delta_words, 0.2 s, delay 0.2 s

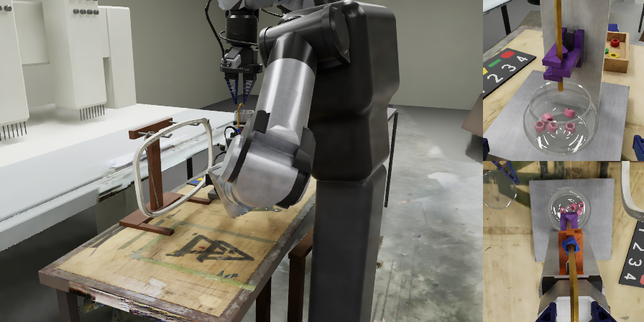R -3 205 1228, -3 100 -7, -94 0 35, 24. L -11 405 1140, 4 21 98, 100 0 -4, 95. Camera 497, 0 30 95, 100 0 0

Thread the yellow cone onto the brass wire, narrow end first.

R right 6 up 23 away 19 tipnear 8 tipleft 3 open 1 L tipaway 0 open 1
